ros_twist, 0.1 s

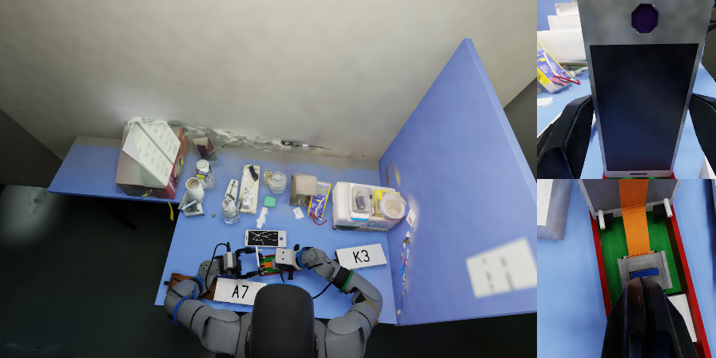R 225 2 36, 1 62 -78, 100 1 1, 0. L 214 79 103, 21 -97 11, -98 -22 -1, 64. Camera 6 42 1026, 50 2 -87, 8 -100 2

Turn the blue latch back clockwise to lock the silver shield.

right_twist: {linear: {x: -0.004, y: -0.018, z: -0.029}, angular: {x: 0.04, y: 0.00, z: -0.47}}
right_gripper: {position: 0.000}
left_twist: {linear: {x: 0.000, y: 0.000, z: 0.000}, angular: {x: 0.00, y: 0.00, z: 0.00}}
left_gripper: {position: 0.052}
